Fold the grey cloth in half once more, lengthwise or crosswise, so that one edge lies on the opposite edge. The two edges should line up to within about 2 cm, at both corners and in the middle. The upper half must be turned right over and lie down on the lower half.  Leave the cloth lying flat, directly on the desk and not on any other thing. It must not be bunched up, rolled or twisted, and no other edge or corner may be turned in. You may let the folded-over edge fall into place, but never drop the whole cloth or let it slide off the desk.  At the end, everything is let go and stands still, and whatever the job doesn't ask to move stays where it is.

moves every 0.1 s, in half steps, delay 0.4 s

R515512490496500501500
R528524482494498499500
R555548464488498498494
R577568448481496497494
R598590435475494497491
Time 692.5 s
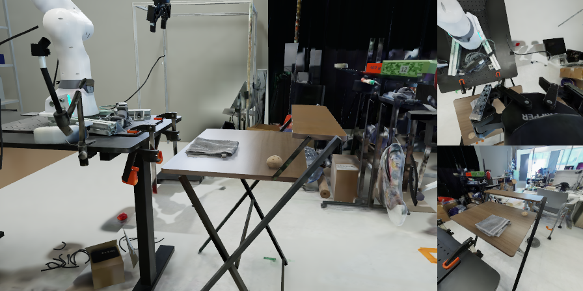C514 R435474621481594528534479592089e329394592

R611602427473492498500
R620608424472490500492
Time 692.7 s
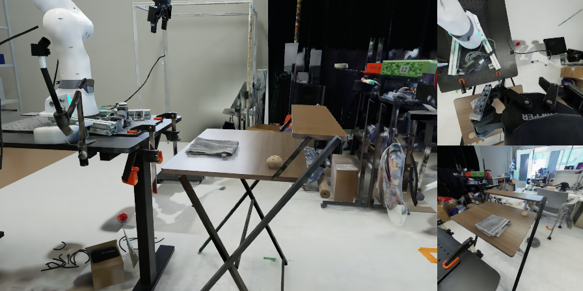C514 R437476620482595527534481592088e331393592

R625610425472490500500
R625612427472492500492
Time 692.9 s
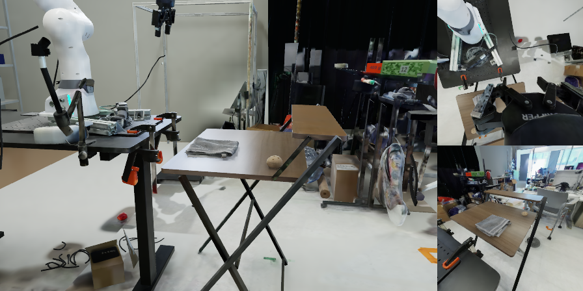C514 R443482616484596521534485593083e337391592

R625614431472492500495
R624616434472496500491
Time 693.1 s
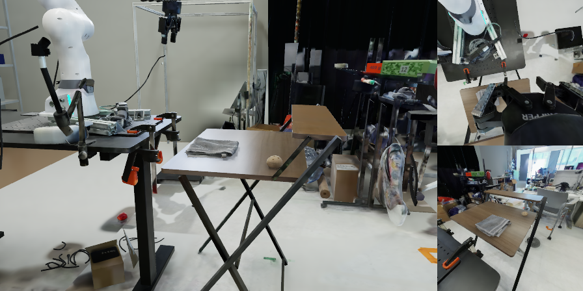C514 R448488611485598516533490594078e343390592

R622618436473496498495
R622622438473498498492
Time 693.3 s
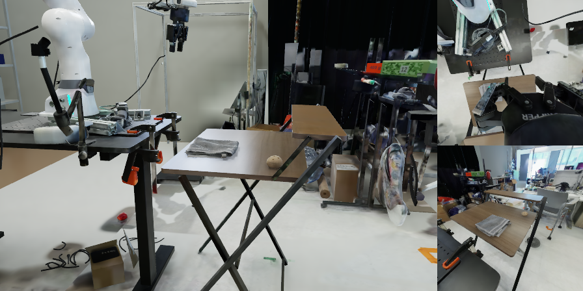C514 R456497606485599508530497595074e354388592

R620624438473498498500
R619628440473498498492
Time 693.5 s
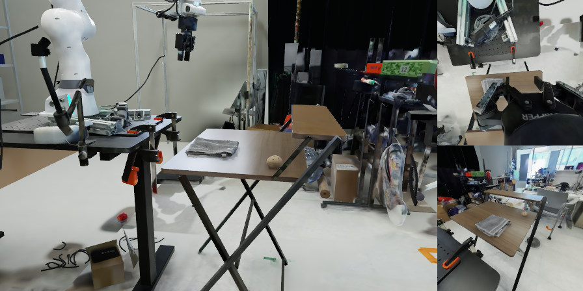C514 R466507599485599498527506596068e368389590

R616632439473498496500
R611630442473498496493
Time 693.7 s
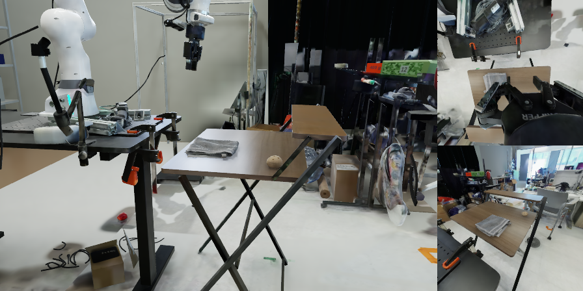C514 R473516594486599491525513596064e380391588

R605626444473498496500
R595610456477500495494
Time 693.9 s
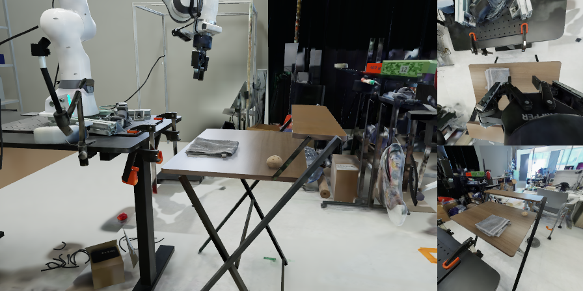C514 R479523591487598485524518595060e388393587

R586594463479500495500
R569570472483500494500
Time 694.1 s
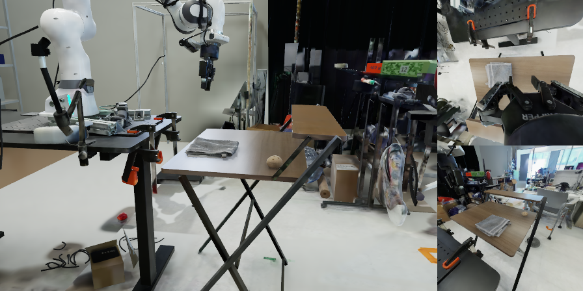C514 R486533586488597479523524594055e398398585

R557550476485500496500
R540526484489500495500
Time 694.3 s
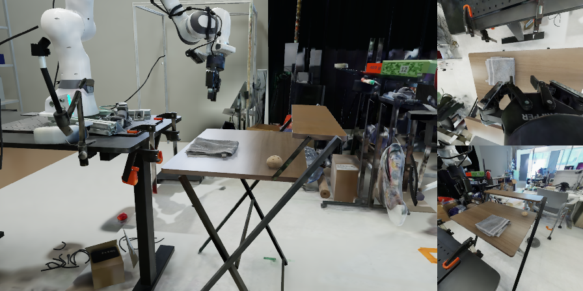C514 R493544581488595472522530593052e410406584

R531510488493500495500
R521498491493502497500
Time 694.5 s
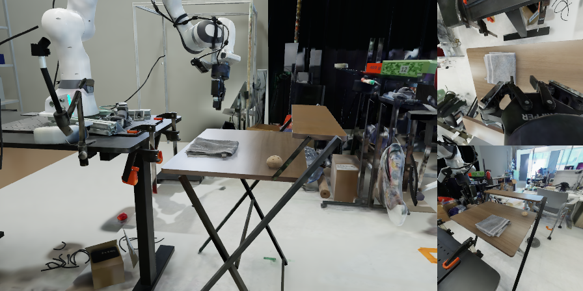C514 R496549579489594469522533592049e414410584

R515494492495502497500
R513494490495502497500
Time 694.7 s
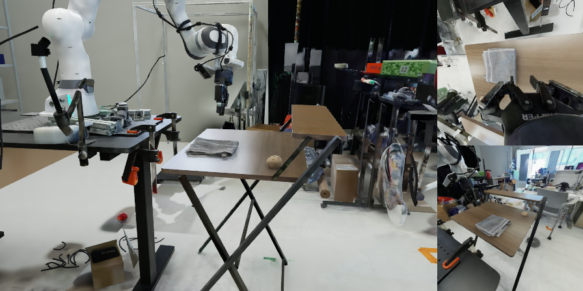C514 R500554578489593466521536591049e419414584

R509496491
R507496493
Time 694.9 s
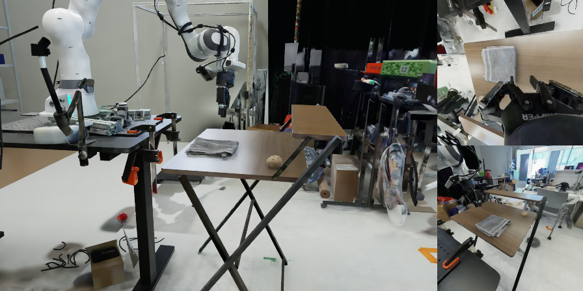C514 R501555578489593466521536591049e420415584

R503498495
hold
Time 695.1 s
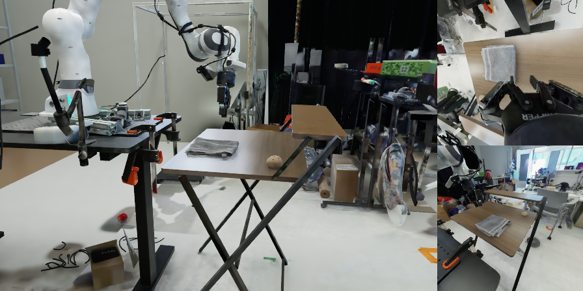C514 R502555578490593465522536591049e420415584

hold
hold
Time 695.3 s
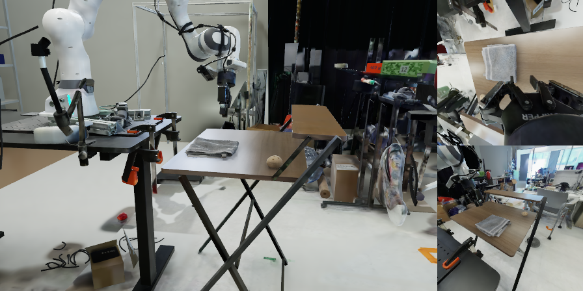C514 R502554577490593465522537590049e420415585

hold
hold
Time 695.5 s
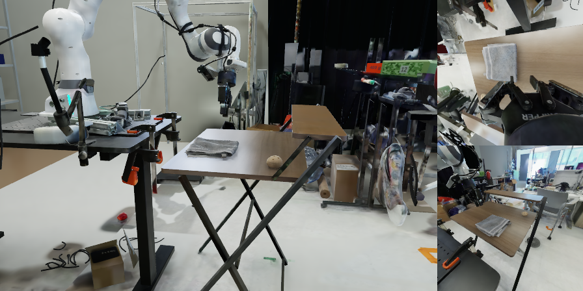C514 R503554577491593464523537590049e420415585

hold
R489526495488500504491
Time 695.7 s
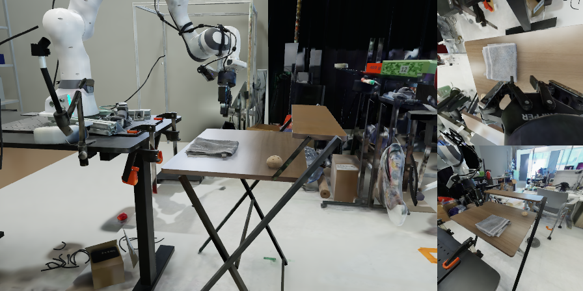C514 R503554577491593464523537590049e420416585

R478554491479500505491
R473576492471500508493
R476586487467498509493
R485580482465498509492
R495568477469498507494
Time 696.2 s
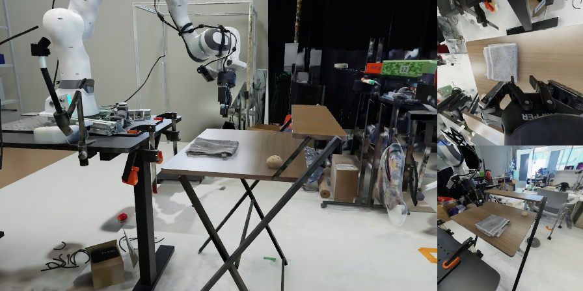C514 R502555576490592461522540589044e421416586

R501546482479500505500
R503534479480500505492
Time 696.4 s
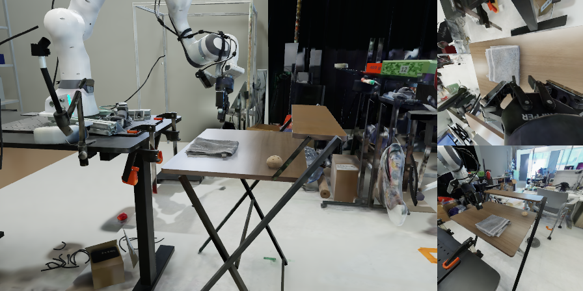C514 R498562575488587452521549585038e424421589

R503524477482500505492
R501522478482500505494
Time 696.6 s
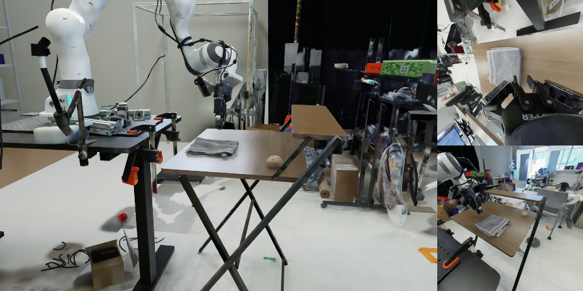C514 R497568573486582444519557580032e427425593

R498522484484500504500
R497518490488500504500
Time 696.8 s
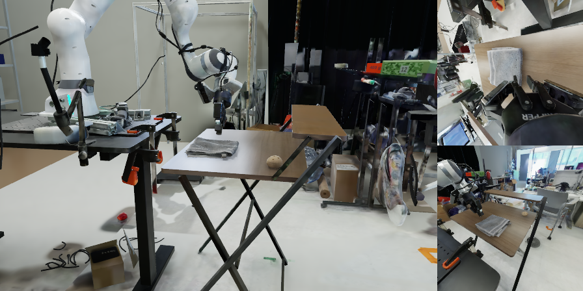C514 R496571572485579440518562577030e429429595

R497516490492500501492
R498514488496500501492
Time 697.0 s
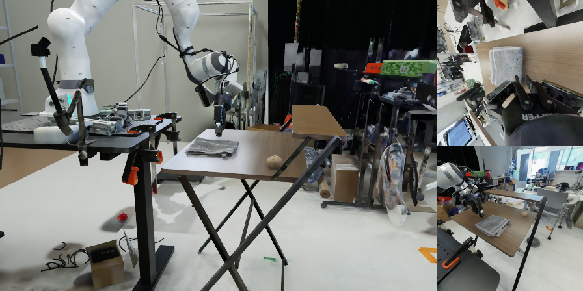C514 R497572571485576437518565574024e430431596

R496514484498500500495
R496512484
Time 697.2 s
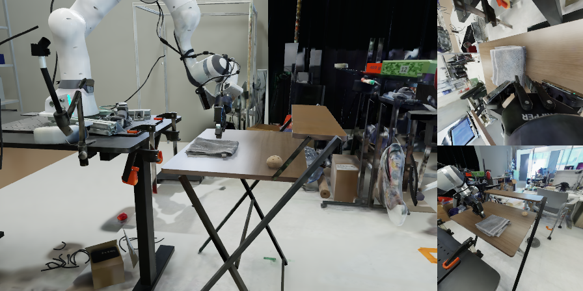C514 R496574569484573434517568571024e431434597

R495510491502500502484
R496508499504500501484
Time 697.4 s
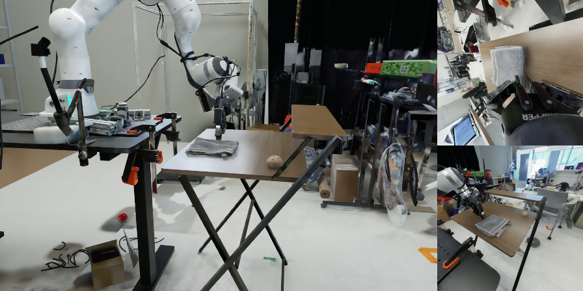C514 R496575568484572432517570570016e432435598

R498508502504500501485
R498508502504500499492
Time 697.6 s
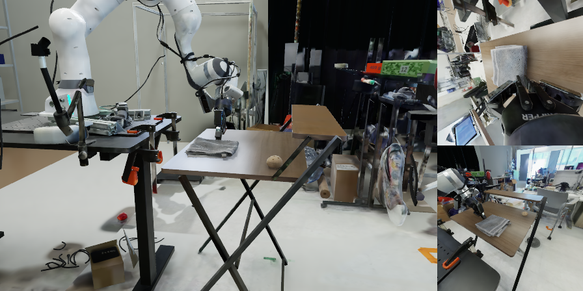C514 R496575567484571432517570569016e432435598

R498508502504500499492
R498508502504500501492
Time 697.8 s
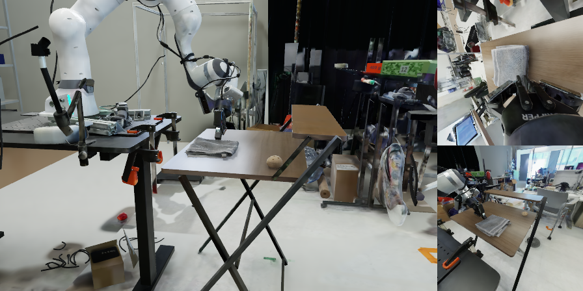C514 R496575566484571431517571569009e432436598

R498508502
R498506502
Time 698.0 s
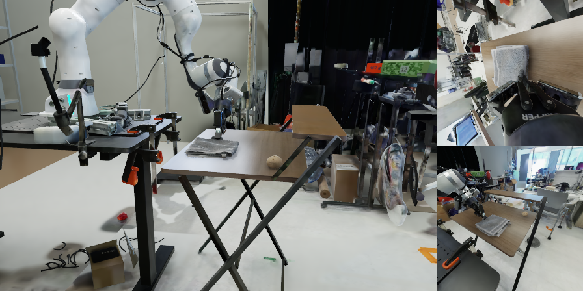C514 R496575566484571431517571569009e432436598

R498504502
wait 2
R496500503
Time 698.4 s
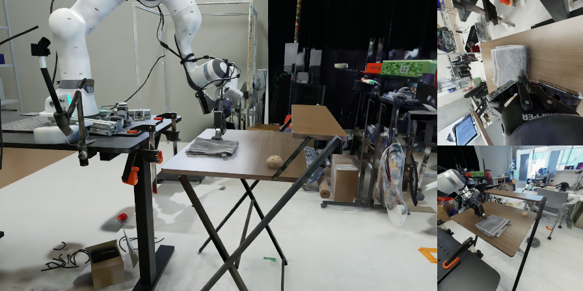C514 R496576566484571432517570569009e432436598

R496500503
R496500503
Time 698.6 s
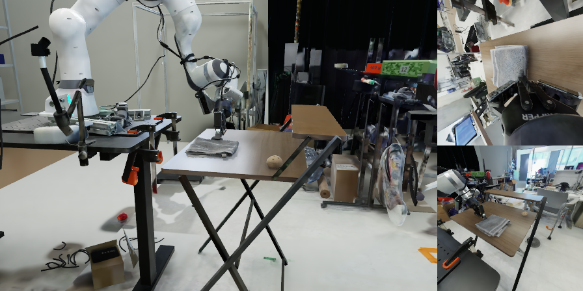C514 R496576566484571432517570569009e432436598

hold
hold
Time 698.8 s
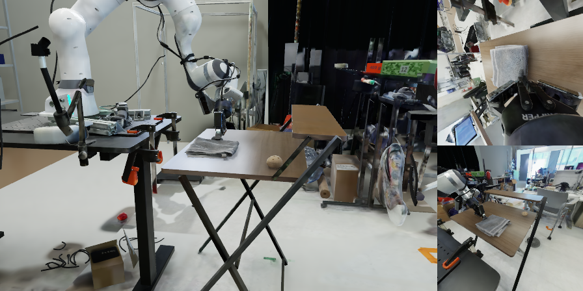C514 R496576566484572432517570569009e432436598

hold
hold
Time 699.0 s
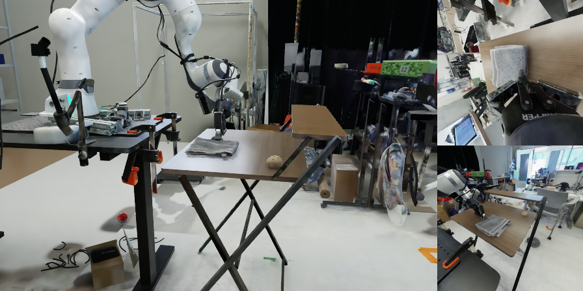C514 R496576566484572432517570570009e432436597

hold
hold
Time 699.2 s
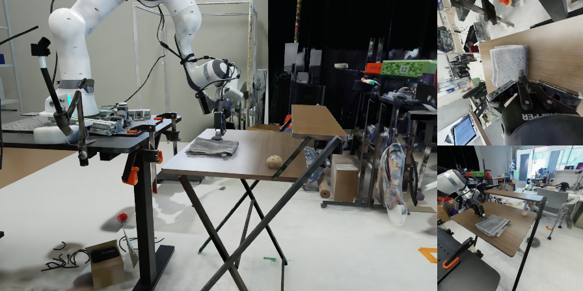C514 R496576566484572432516570570009e433436597

R498474498506500497492
R497448494512500496492
R493424483527500492492
R488404473539500490492
R477394455549500489492
